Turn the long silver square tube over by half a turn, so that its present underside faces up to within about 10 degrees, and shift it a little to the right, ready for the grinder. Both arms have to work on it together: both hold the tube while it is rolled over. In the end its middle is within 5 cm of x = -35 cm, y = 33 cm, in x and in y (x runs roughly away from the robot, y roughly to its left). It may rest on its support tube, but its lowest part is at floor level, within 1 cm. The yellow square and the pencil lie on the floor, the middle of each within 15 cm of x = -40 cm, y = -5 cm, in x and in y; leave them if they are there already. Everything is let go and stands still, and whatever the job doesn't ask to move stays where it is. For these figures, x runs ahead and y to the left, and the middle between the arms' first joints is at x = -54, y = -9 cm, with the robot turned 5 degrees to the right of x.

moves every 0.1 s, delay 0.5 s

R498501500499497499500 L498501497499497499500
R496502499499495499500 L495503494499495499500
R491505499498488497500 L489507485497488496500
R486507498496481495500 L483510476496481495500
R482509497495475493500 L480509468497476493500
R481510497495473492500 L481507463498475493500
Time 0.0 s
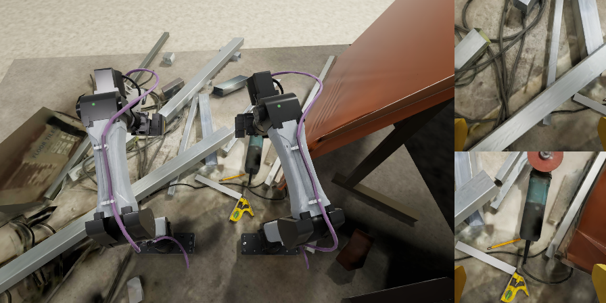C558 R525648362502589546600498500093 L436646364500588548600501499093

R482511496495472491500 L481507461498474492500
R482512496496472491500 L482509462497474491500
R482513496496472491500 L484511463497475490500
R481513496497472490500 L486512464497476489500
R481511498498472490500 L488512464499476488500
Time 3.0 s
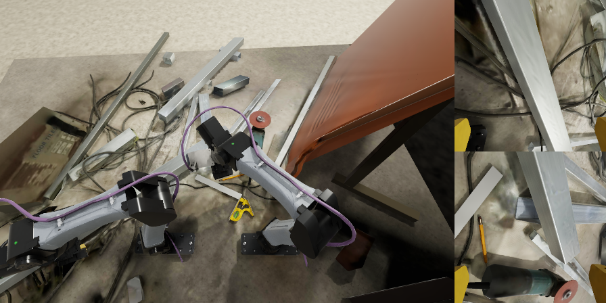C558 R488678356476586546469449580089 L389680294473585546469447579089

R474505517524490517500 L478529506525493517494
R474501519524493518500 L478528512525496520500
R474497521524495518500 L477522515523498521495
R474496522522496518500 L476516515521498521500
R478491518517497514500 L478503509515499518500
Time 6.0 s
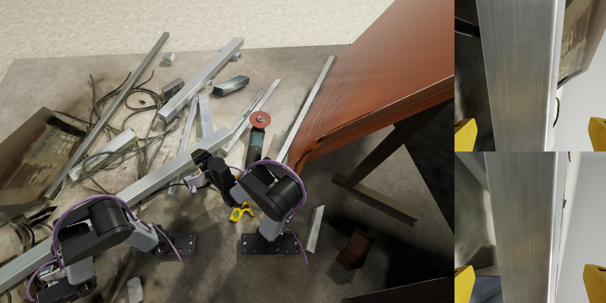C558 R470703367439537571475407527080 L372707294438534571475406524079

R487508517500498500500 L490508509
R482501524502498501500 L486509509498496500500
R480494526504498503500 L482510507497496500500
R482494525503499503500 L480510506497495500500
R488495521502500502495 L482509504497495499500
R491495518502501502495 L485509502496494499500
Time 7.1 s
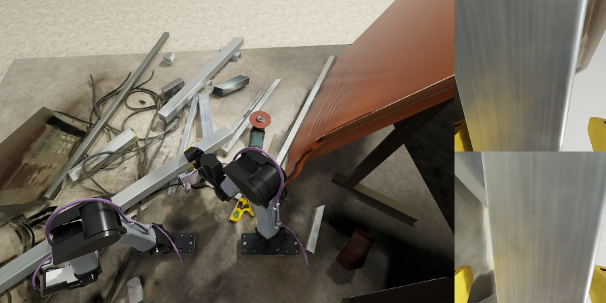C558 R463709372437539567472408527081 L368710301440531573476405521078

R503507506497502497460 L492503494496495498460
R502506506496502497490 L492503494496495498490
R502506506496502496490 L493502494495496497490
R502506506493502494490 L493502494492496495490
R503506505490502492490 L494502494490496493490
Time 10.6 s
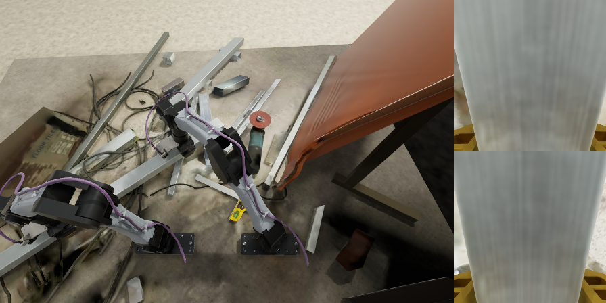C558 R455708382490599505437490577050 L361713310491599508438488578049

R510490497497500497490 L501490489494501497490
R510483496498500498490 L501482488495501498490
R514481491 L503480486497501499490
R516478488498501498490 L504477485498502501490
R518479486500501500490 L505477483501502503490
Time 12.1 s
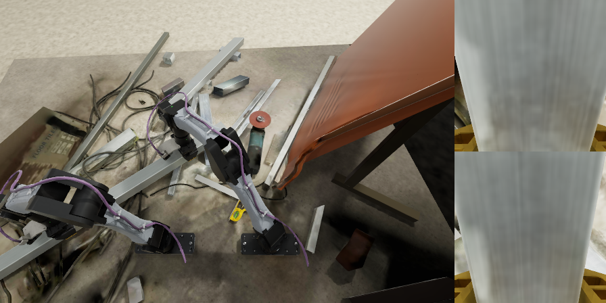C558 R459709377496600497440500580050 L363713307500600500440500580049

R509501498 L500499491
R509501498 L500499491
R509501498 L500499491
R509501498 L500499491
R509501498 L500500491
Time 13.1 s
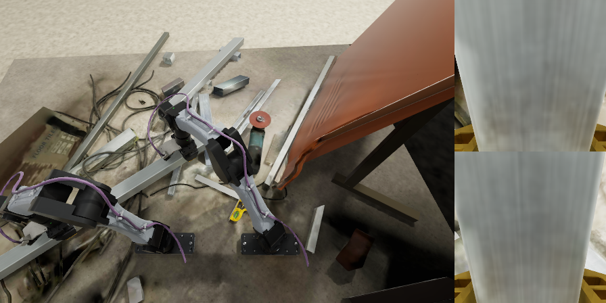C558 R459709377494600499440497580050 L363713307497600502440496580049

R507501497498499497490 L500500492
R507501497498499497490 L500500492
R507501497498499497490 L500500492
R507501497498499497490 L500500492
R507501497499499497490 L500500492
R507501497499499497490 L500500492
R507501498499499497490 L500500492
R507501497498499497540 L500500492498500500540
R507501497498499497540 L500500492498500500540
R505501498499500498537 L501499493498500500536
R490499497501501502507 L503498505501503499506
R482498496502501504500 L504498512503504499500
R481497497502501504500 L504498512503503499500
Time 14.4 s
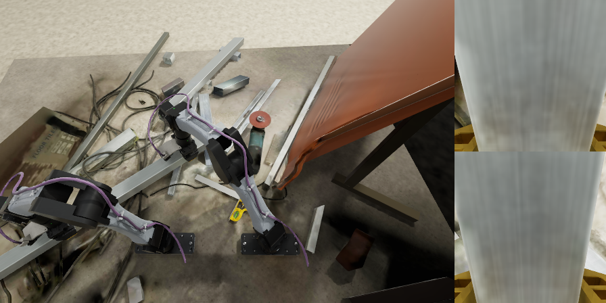C558 R459709377493600500440496580053 L363713307496600502440496580053

R484497500502502504500 L503498510503502499500
R489497503502503504500 L503498507503501499500
R493493507503503505500 L503494505504500500500
R495488508505502506500 L503490504504500501500
R498477508510500509500 L503480503509500504500
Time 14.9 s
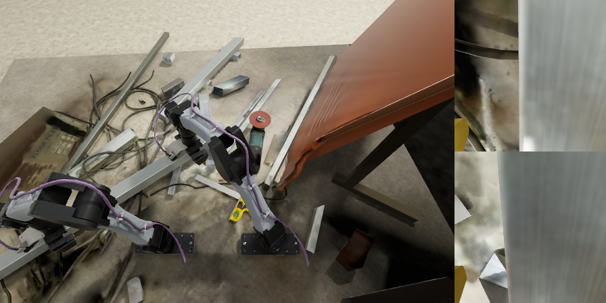C558 R465710377500600497438502579093 L362714302495600498438498579091

R502466507514499512500 L505473501513500506500
R503461505520499516500 L507474499517499509500
R501460508524498519500 L508478496519499510500
R502470506525498519500 L507488497521499511500
R503478505525498518500 L501492499522500513500
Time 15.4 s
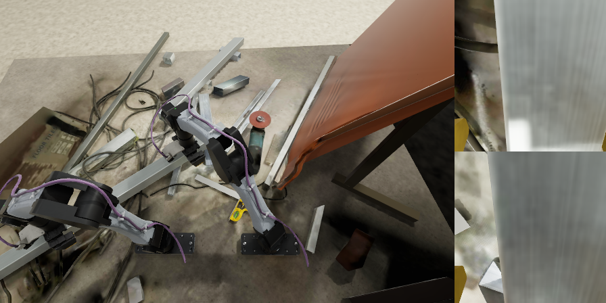C558 R463710376499600498440500580093 L362711304492600500440495580091

R501485507526498518500 L496495500523501516500
R496484513529498520500 L493494500523501518500
R493482517531497521500 L491494501524501520500
R491479518532497521500 L489493502524501520500
R490478520533498522493 L488493502524502521495
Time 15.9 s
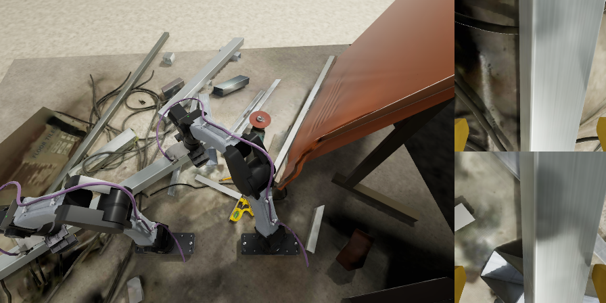C558 R467701371482597518442475577094 L368703301480596521439472574091

R490478520534498522493 L487493502523502522495
R489478520533499521492 L488493502523502523492
R489475521533499521495 L488493502523502524495
R489472522532499521494 L487492502522502524494
R490470521532500520500 L486492502521502524500
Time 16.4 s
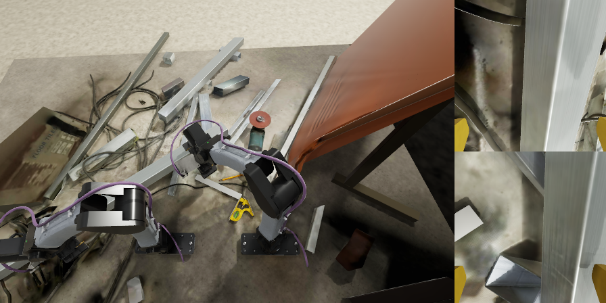C558 R470705368466587536446451569092 L371704299467585541442447563091

R489466521528500517500 L486491502517503520500
R489467521526500517500 L488495502517502518500
R491473520525500516500 L489497502518502518500
R494481515521501512500 L491498501515501514500
R496484512518501510500 L491496500513501512500
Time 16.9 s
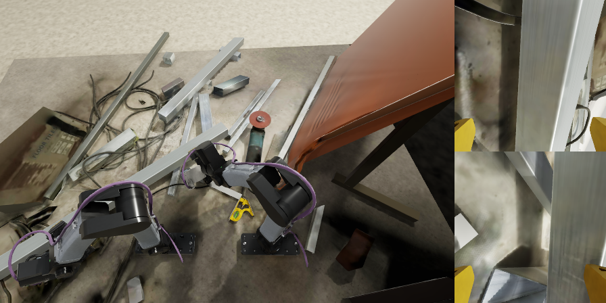C558 R471710367451569553456428554080 L372707298450565558453424545081

R495478513517501510500 L490492500510501511500
R496478513515501509500 L492494499508501509500
R498481511512501506500 L495497500507501505500
R499483509510501505500 L496497499505501504500
R500485508509501504500 L497498499505501503500
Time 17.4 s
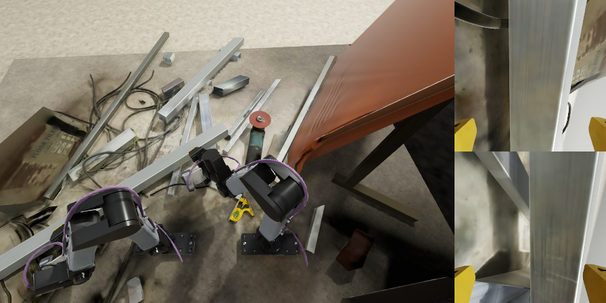C558 R469708369442551563467414539079 L370708299442546567466411531080

R500487507508501503500 L498499499505501502500
R501489506507501502500 L499500499505501501500
R501490506506501502500 L499500500504501501500
R501492505504501502500
R501495503 L499498500
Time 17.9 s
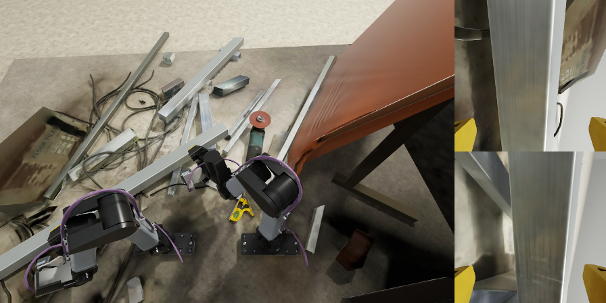C558 R468706371439543567472410533079 L368707299439539569473408528080

R500498502
hold
hold
hold
hold
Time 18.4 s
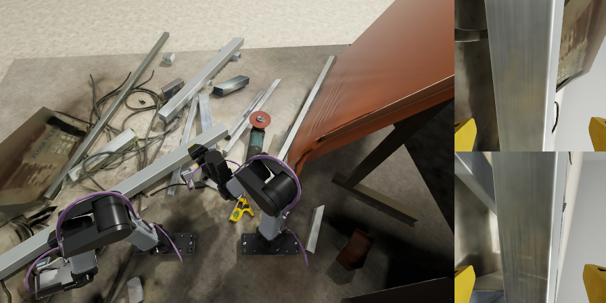C558 R467703372438538569474407527079 L368707299439535571475406525080

hold
R495504506499500500505 L495504505
R490507513500500500505 L491507511500499499500
R484509521 L486511516
R479501528502499502500 L484513520
R479494528504499503500 L481511515497496500500
R481492524504499503500 L480508511497495501500
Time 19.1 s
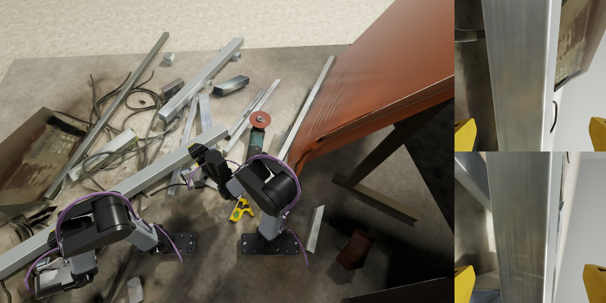C558 R467703372439537570474407527081 L368706299439534571475406524080

R484494517503498502496 L482504507496495502500
R487494513502498502500 L484503504497495502500
R490493509502499502460 L489503501496495501460
R493494506502499502460 L492504499497495500460
R496501502499499500460 L493501498497496501460
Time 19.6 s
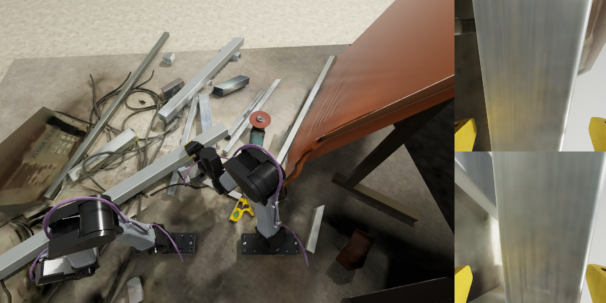C558 R463709379440540569472408529084 L365710306441534574474406522080

R497505501498498498460 L495503497497496499460
R497506501498498498460 L495503497497496500460
R497506501498498498460 L494503497497496500460
R497505501497499497490 L495502498496496499490
R497505501496499497490 L495502498496497499490
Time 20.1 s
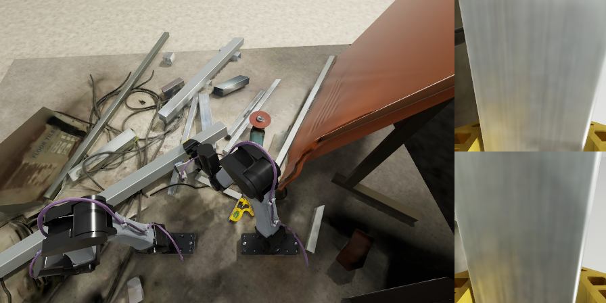C558 R460706383438535571476406525054 L361711309440533573475406522053

R497504500493499495490 L495502498493497497490
R498504500491499494490 L496502498491497494490
R498504499487499491490 L496501497487498492490
R499503497485499489490 L497501497485498490490
R500503496483500488490 L497502496483498488490
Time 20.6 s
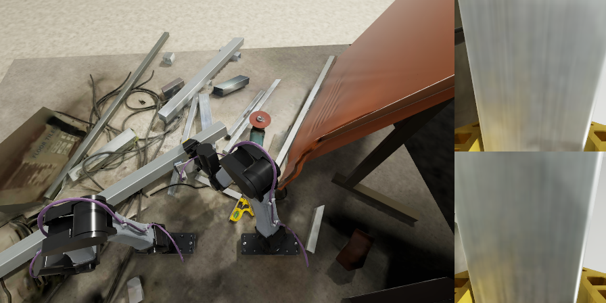C558 R459706383439535571476406525053 L361711309440533573475406522052

R501503495482500487490 L498502496482498488490
R502503494482500487490 L498502495481499488490
R503503494482500487490 L499502494481499488490
R503503493482500488490 L500502494481499488490
R504503492482501488490 L500502493480499488490
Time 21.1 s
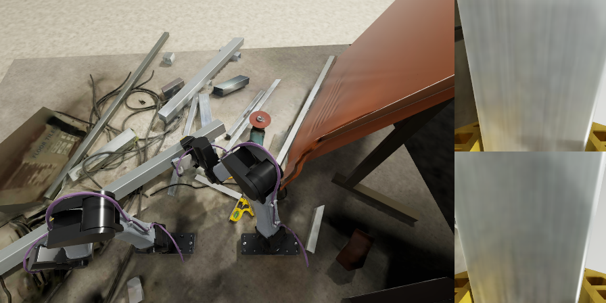C558 R458706385441545567469411533052 L360710311442543570470410530051

R503503493483501488490 L500503493479499488490
R503502493483501488490 L500503493479499488490
R504502493483500488490 L501503493479499488490
R504502493483501488490 L501503493479499489490
R504502493483501488490 L501503493480499488490
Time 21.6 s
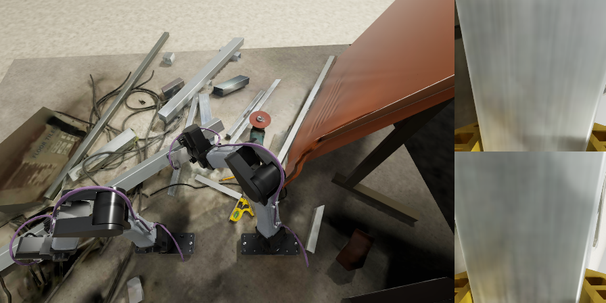C558 R456706387450564558458424549052 L358710312450561562459421545050

R504502493483501488490 L501504493481500488490
R504502493483501488490 L502504492481500488490
R504502493484501489490 L502504492482500488490
R504502493484501489490 L502504493482500488490
R504502493484501489490 L502505492482500487490
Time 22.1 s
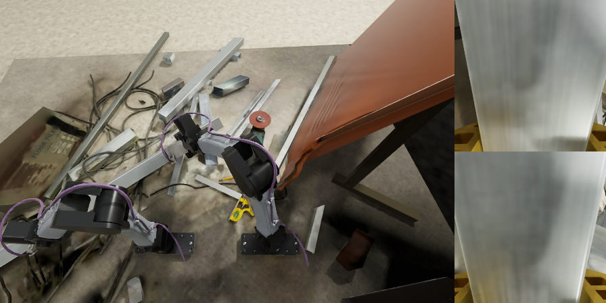C558 R455706388461580544449441562052 L357710314460578548449437559050

R504503493483501489490 L503505492481501487490
R504503493483501489490 L503505492481501487490
R504503492484501490490 L503505492482501487490
R504503492486501491490 L504506491482500487490
R504503493488501492490 L504506491482501487490
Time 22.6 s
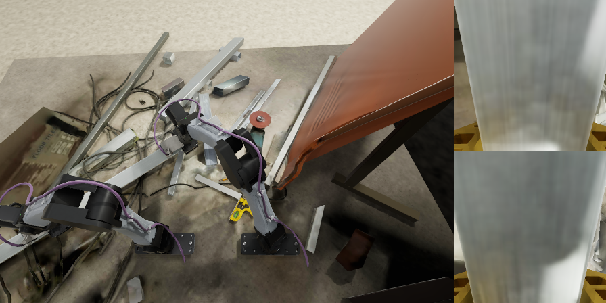C558 R454707390475593528442463572051 L356711315473591531443458571050

R503503493489501493490 L504506491482501487490
R503503493491501495508 L504506490482501488490
R503503493493500497500 L505506489483501488490
R504502493495499498500 L504506488485500491490
R503501493496499499500 L505505487487500492490
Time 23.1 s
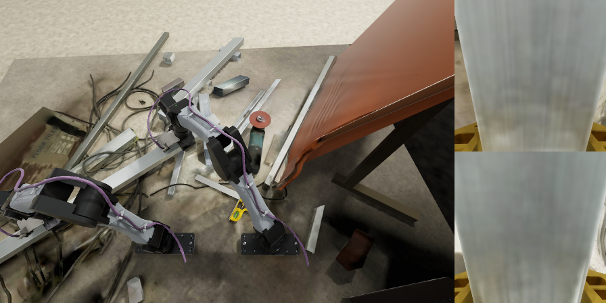C558 R454708391486598514439480577050 L355712316485597516440478577050

R503500493497499499500 L505505487490500494490
R503500493497499499500 L505504487491500495490
R504500493497498499500 L504504487492500496490
R504500492497498499500 L504504487492500496490
R503500493497498499500 L504504487492500496490
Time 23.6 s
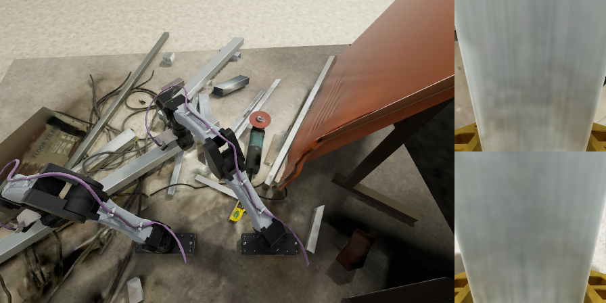C558 R453709391490599509440487579051 L354713317496600503439495579049

R504500493497498499500 L504504488492500496490
R504499493497498499500 L505504489493501497490
R504499492497498499500 L505504489494501497490
R504499492497498499500 L505504489494501498490
R504499492497498499500 L504503489494500498490
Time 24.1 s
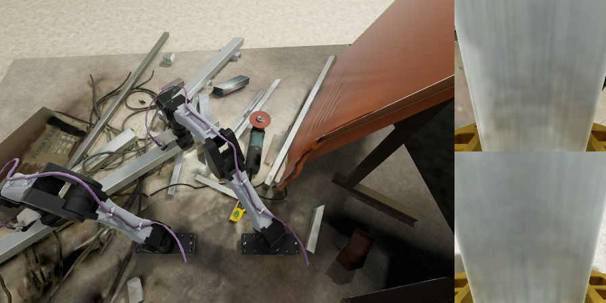C558 R453710391490599509440487579052 L354713317497600502439497579049

R504499493497498499500 L504503490495500498490
R504499492497498499500 L504503490495500498490
R504499493497498499500 L504503490495500498490
R503499493497498499500 L504503490495500498490
R504499492497498499500 L504503490495500498490
R504499493497498499500 L504503490495500498490
R504499493497498499500 L504503490495500498490
R504499493497498499500 L504503490495500498490
R504499493497498499500 L504503490495500498490
R504499493497498499539 L504503490495500498490
R503499493497498499539 L504503490495500498490
R503499493497500499522 L505503490496500498490
R502498495 L505502490498499498490
R501498497 L505502490498499498490
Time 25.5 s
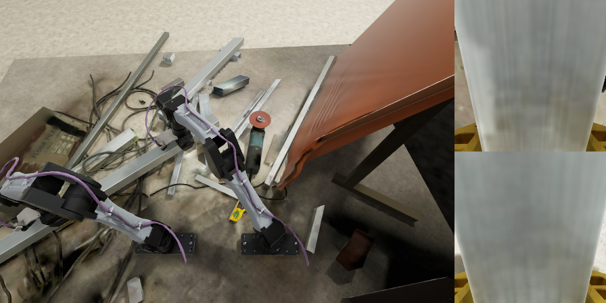C558 R453710391490599509440487579052 L354713317498600500439498579049

R500498499 L505502490498499498490
R502493501502501501500 L505502490498499498490
R504489502504501502500 L505502490498499498490
R511476502509501506500 L505500490498499498490
R514458506515500511500 L505497490498499498490
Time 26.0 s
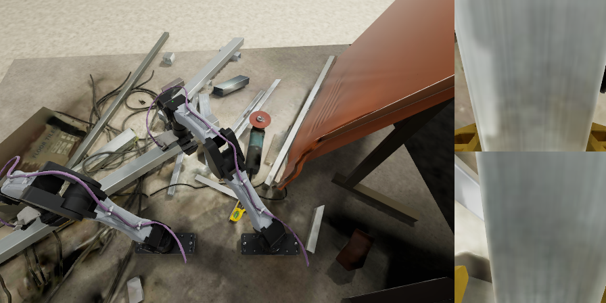C558 R454710390491599505438490578090 L354713317498600498440500580049

R518442505520500514500 L505491490498499498490
R523433502521500514500 L504484492
R500500500500500500500 L500500500500500500490
R500500500500500500500 L500500500
R495517503
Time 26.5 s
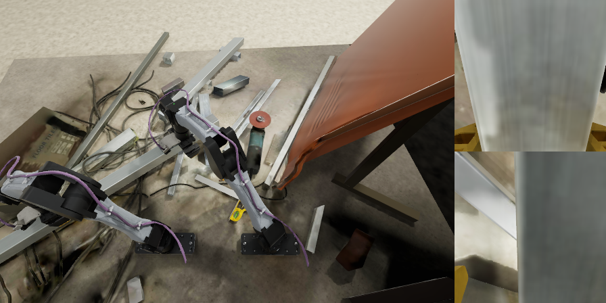C558 R456712388491599505438491578091 L354713317498600497440501580049

R502512494
R497499500
R497499499
R497492499
R497485499
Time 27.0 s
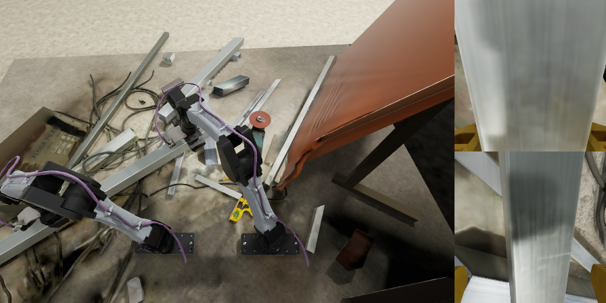C558 R461701389483597516441477577091 L355713316500600495441504581049

R499471497504500502500
R501456495506500504500
R501451497508500505500
R504446493513500509500 L500497500
R508449489516500511500 L500495500
R513456482519499512500 L500489500
R510458486522499515500 L500483500
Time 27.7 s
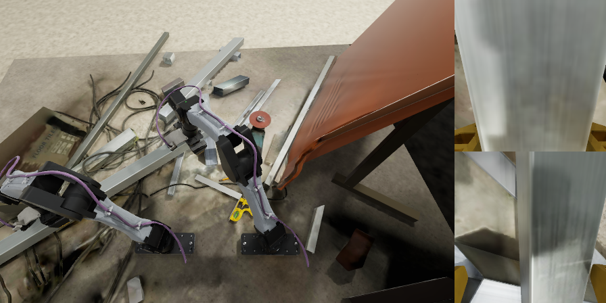C558 R463702387485598513441481578091 L355713316500600495441504581049

R510457488526499517500 L500473500
R510455490528499519500 L500462500
R506458496526499517500 L501453501501499501490
R501462503523499516500 L503445502503497502490
R493471512518500512500 L508444506505495504490
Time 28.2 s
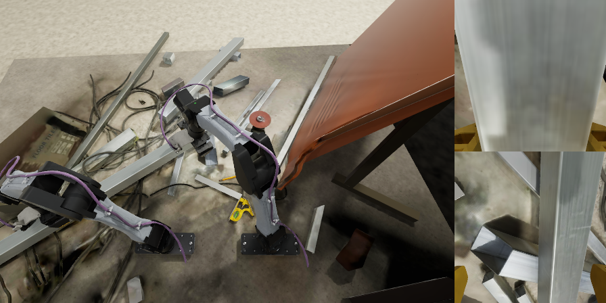C558 R470689378479596520442472576091 L355713316500600495441504581049

R492480514513500509500 L512443510507492506490
R491483515510500507500 L519443518509491507490
R491484513509500506500 L526443525510490508490
R492485512509500506500 L533443529511490508490
R492485512509500506500 L539444534511489509490
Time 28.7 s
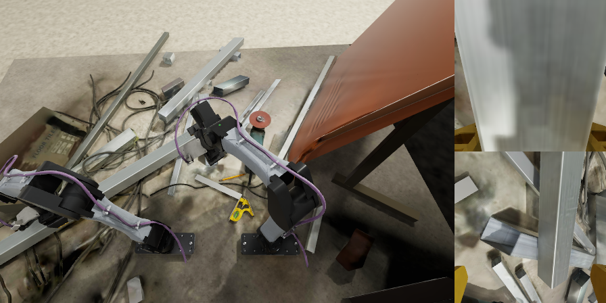C558 R477680368466586537447450568091 L355713315504599490442510581049

R493486511508500505500 L529444530512490509490
R495487509507500504500 L526444531514490510490
R496489506505500503500 L525445532515490510490
R498493504504500502500 L529445534515491510490
R499497502 L533446537515491510490
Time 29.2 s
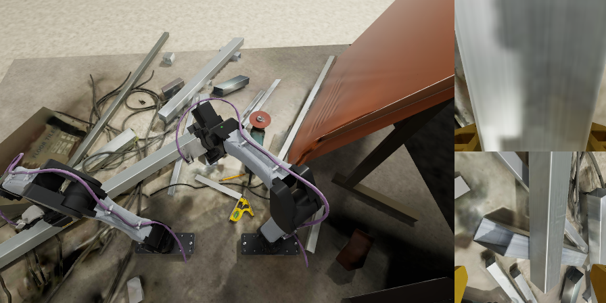C558 R477679369464584540448446566091 L361712316506599487441514580049

L533448538515491510490
L532449537516491510490
R501502499 L522450531516491510490
R501502499 L518452528516492510490
L515454527516492510490
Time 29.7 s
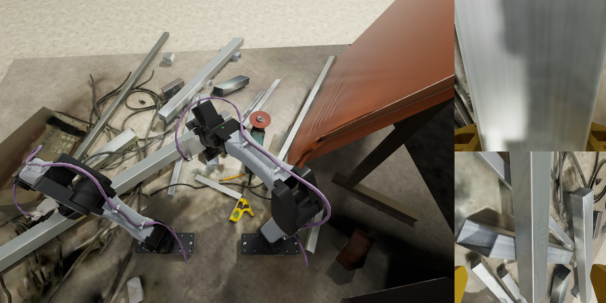C558 R475675372460580545450440562091 L370712321506599484441516579049

L515456527516493510490
L514456526516493509490
L512459525516493509490
L510461523516493508490
L509464523516493508490
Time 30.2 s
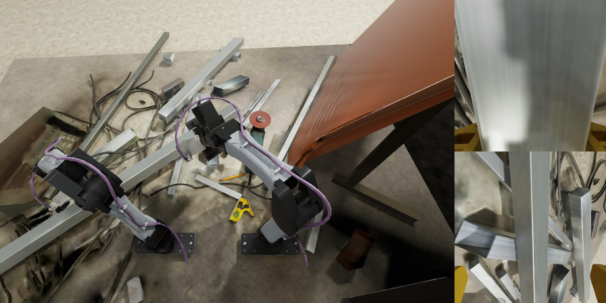C558 R475675372460579546451439562091 L380712328506599484439516578049

L510466523515493508490
L510465523515493507490
L509467523515493506490
L508469523515493506490
L508469522515493506490
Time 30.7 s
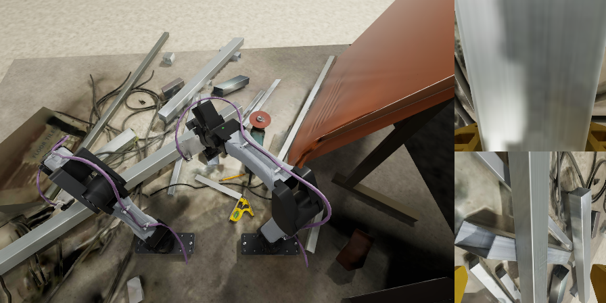C558 R475675372460579546451439562091 L383712330504599485439515578049

L508469522515493505490
L508469522514493505490
L508469522514493505490
L508469522514493505490
L508469522514493505490
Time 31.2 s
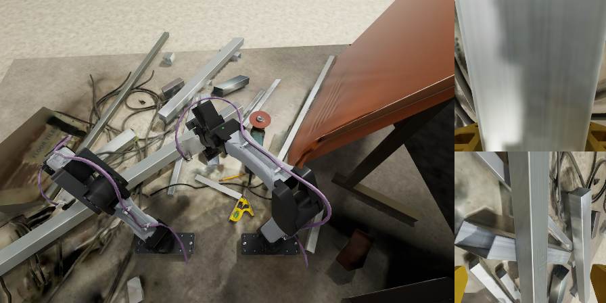C558 R475675372460579546451439562091 L383712330502599485439513578049

L507469521514493505490
L504470518514493504490
L500470513514494504490
L499472509512496503490
L498476506509498503490
L499483503506501502490
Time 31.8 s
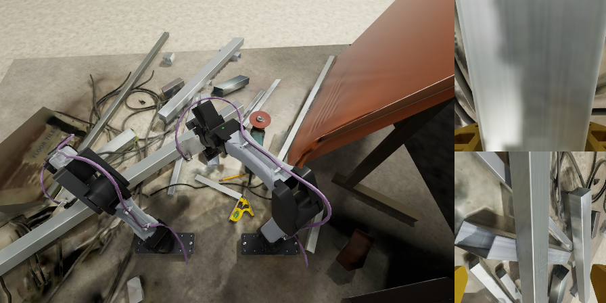C558 R475675372460579546451439562091 L385712332501599485438512578049

L498490502503502501490
L497494503502503501490
L495496504502504501490
L494497505502503502490
L494497505502503502490
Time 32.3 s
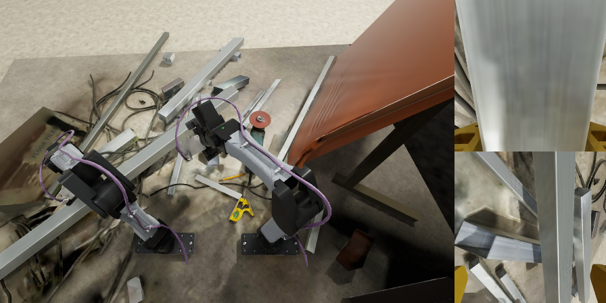C558 R475675372460579546451439562091 L386706335499600495432503573049

L494498505502503502490
L494498505501503502490
L495499504501503502490
L496500504501503502490
L497501503501503502490
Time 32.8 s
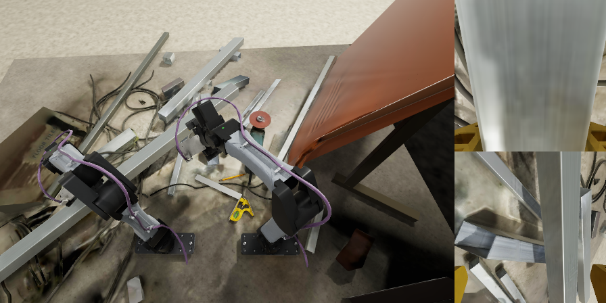C558 R475675372460579546451439562091 L387705334500600495432504573049

L498501503500503501490
L498501503500503501490
L497501503
L497501502
L497501502
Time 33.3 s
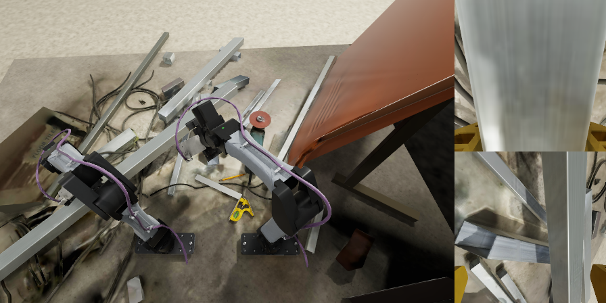C558 R475675372460580545450439562091 L386704335499600496432502573049

L497501502
L498501501
L498502500
L498502500
L499501500
L499501499
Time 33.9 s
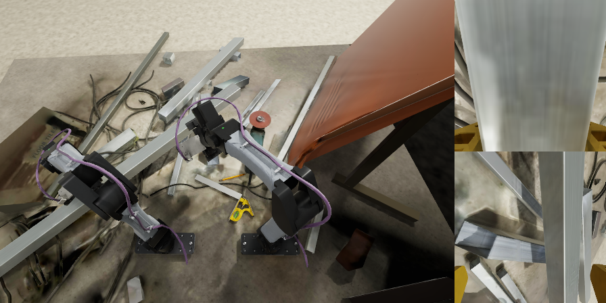C558 R475675372460580545450439562091 L386704335499600497434502575049

L499501499
L499502499
hold
L499501499
L499501498
L499501498
L499501498
L500503498
L499505498
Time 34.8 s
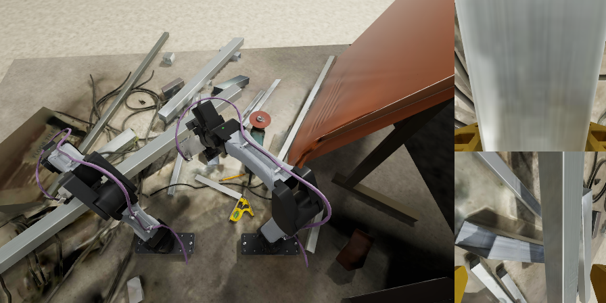C558 R475675372460580545450439562091 L386704336499600498435501576049

L499509498
L500514497
L500519497
L501523496
L504526494
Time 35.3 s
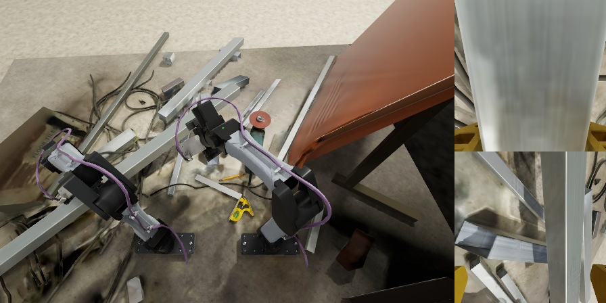C558 R475675372460580545450439562091 L386704336498600498433500575049

L506529493498502498490
L508527493498502497490
L509523493498502497490
L509519495499502496490
L510516495499502496490
